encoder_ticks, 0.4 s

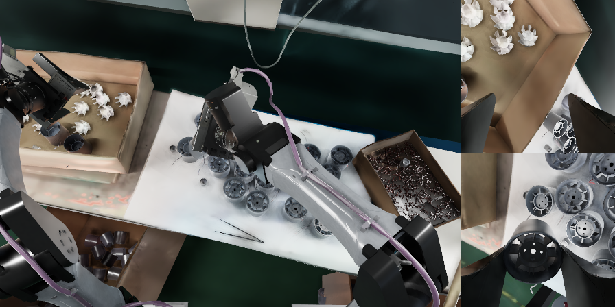R joints 37 103 84 -28 1 46, 365 83 161, 55 41 -73, 0 -87 -49, 55. L joints 29 109 96 -35 26 -24, 461 390 186, 73 -8 -68, 45 -70 56, 78. Camera 49 25 814, 41 1 -91, 2 -100 0
2475,3221,3002,1735,2059,2574,55,2381,3291,3138,1645,2338,1776,78

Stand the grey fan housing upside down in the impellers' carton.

2339,3236,2883,2102,1594,2597,36,2365,3174,2903,1833,2673,1433,78
